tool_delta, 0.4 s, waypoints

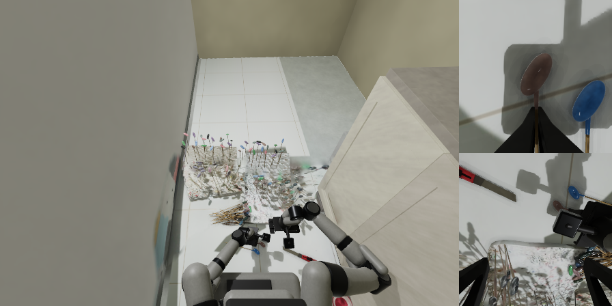R 236 1070 394, -1 100 -1, -100 -1 -2, 89. L 132 1315 419, 36 93 -10, -29 1 -96, 3. Camera 1329, -1 77 64, 100 2 0

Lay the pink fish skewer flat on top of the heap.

L508496467501500498497
